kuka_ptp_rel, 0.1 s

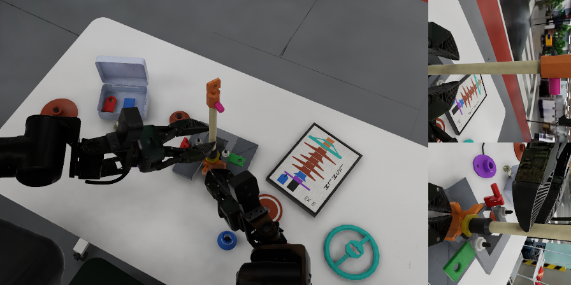R joints -10 -24 25 -98 -9 25 37, 486 -25 49, 46 76 -47, 86 -52 0, 4. L joints -32 47 -60 -113 51 13 18, 517 0 164, 74 -60 -30, -63 -77 -1, 32. Camera 157 -213 954, 40 22 -89, 49 -87 0

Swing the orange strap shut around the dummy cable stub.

R: GRIP(4.8)
L: PTP_REL {A1 -0.01, A2 0.02, A3 0.02, A4 -0.03, A5 0.07, A6 0.04, A7 0.00}
L: GRIP(34.4)
